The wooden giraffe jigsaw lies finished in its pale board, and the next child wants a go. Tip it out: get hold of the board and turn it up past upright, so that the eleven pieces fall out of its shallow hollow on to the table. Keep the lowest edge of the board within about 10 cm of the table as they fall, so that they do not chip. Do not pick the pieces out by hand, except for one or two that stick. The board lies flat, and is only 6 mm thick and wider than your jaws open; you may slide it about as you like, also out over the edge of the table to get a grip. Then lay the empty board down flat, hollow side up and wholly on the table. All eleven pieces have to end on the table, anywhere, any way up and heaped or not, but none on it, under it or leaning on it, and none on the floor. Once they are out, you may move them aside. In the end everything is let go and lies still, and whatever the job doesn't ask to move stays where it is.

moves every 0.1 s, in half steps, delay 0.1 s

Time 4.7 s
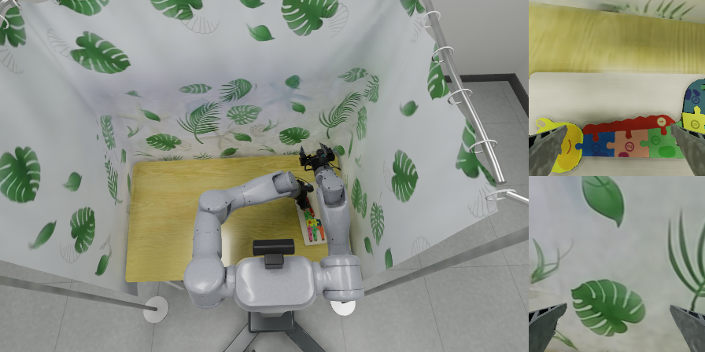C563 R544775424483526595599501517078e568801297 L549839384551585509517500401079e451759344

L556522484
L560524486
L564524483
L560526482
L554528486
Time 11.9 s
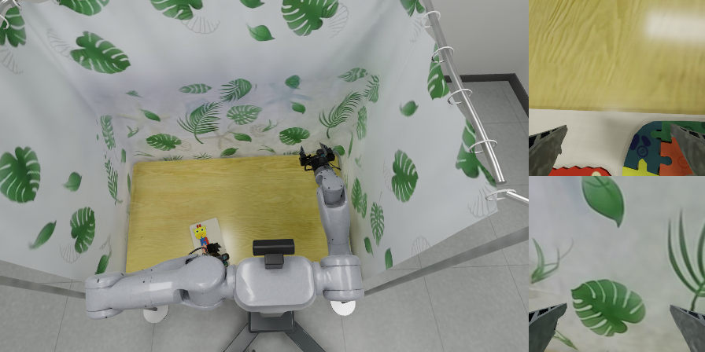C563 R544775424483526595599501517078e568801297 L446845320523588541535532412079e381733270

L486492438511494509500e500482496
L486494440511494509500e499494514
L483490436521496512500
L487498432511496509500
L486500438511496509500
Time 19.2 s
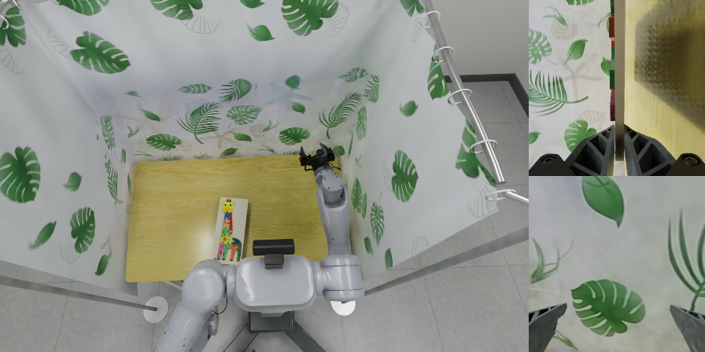C563 R544775424483526595599501517078e568801297 L438837319507506600499600494006e419763222

L518492560498524500495
L519484568500526500495e443506546
L517488564500526502495e445506548
L518492556500526500495
L513492552500522500495
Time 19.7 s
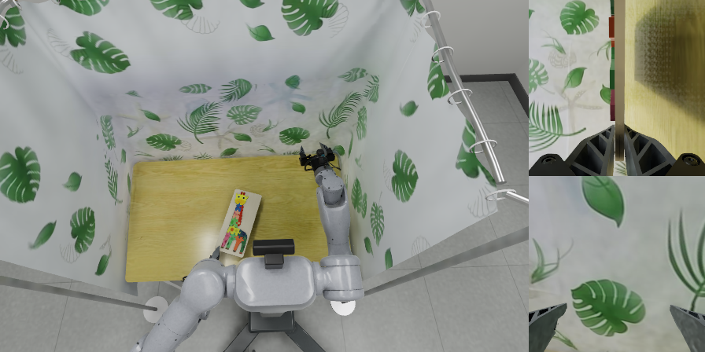C563 R544775424483526595599501517078e568801297 L443836334529509595497600491006e408765231

L508494537500514500495
L507494531500512500495
L507496527500514500495
L505494525500512500495
L502498520500508502495
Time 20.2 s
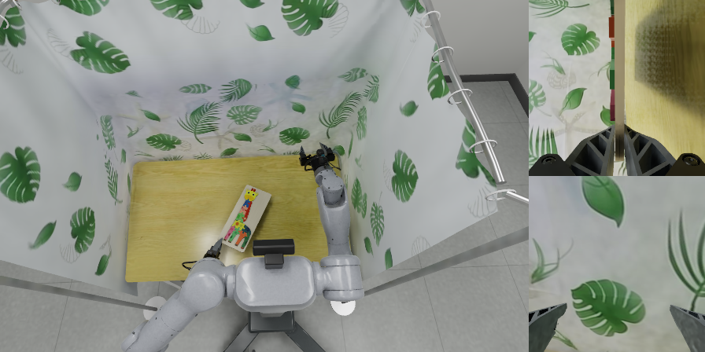C563 R544775424483526595599501517078e568801297 L445836341540511591496599490006e403766238

L502498516500508500495
L502498516500508500495
L500500516500508500495
L503500514500508500495
L501500510
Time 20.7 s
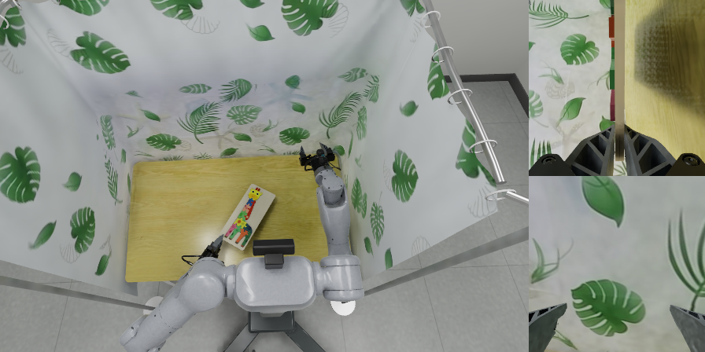C563 R544775424483526595599501517078e568801297 L446836345547511588495599490006e401766241

L499498506
hold
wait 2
L498500502478496459495
L498500500456490417495
L500498500451488408495
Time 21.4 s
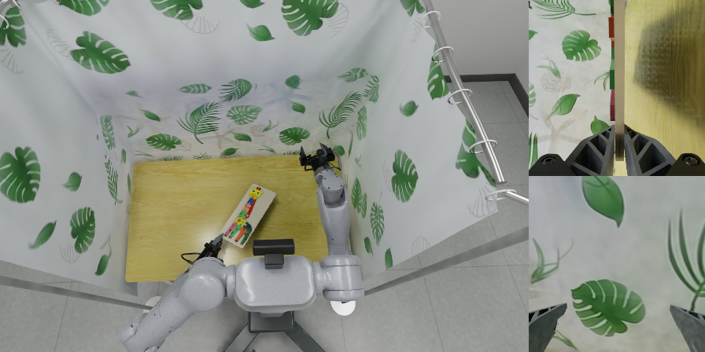C563 R544775424483526595599501517078e568801297 L446836345547511588526593474006e399766243

L500498500451490408495
L504498498452490406495
L502498500451490408495
L504500498456494417495e465482549
L504500498460494423495e467482551
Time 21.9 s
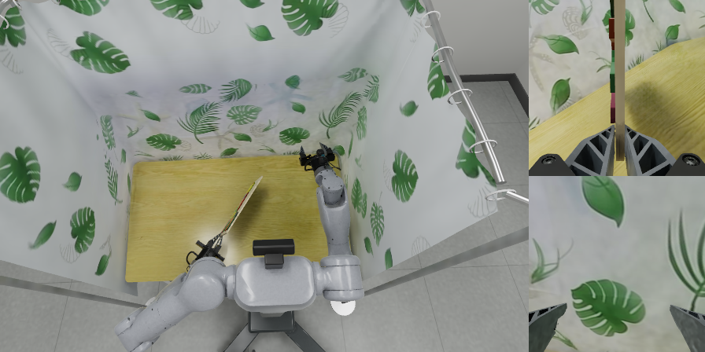C563 R544775424483526595599501517078e568801297 L445836346546510588585524453006e395764248

L504502498461494428495
L504500498461494428495
L502498500460494425495
L502498500458492419495
L502498500473496447495e507506489
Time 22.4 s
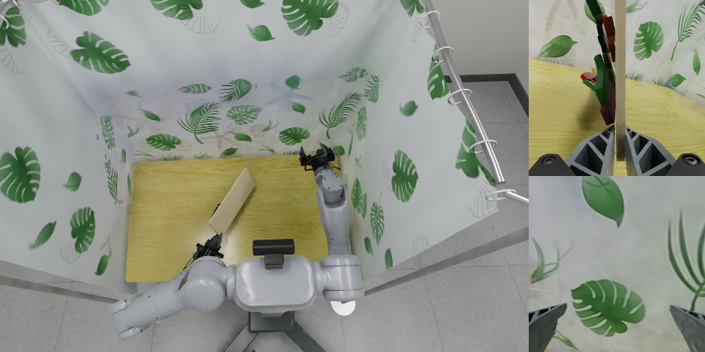C563 R544775424483526595599501517078e568801297 L446836346547511588580452464006e390761257

L500498500490498479495e508506485
L496498500
hold
hold
hold
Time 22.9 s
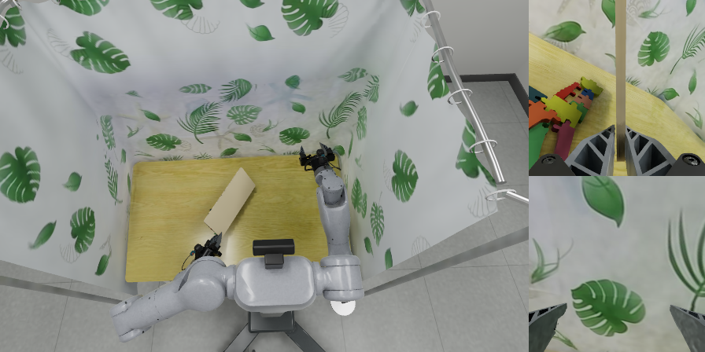C563 R544775424483526595599501517078e568801297 L446836345547511588575443467006e391762255

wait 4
L500500500520506538495
L500500500540510575495
L500498500547510585495e520510464
L500498502553510592495e537520439
L494498503558508603495e548526427
L490498503563508611495e554526427
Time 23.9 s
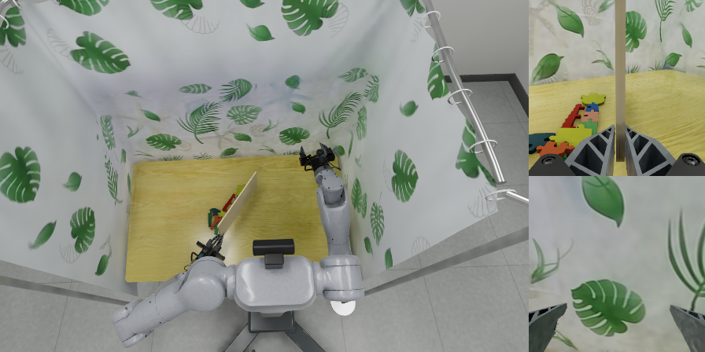C563 R544775424483526595599501517078e568801297 L447836345550511586585512449006e394764250

L488496503568510618495e555526431
L488494503571510624495e552524441
L487492505573510626495e545520452
L492490503575512627495e534516465
L521482496552512598495e521500472
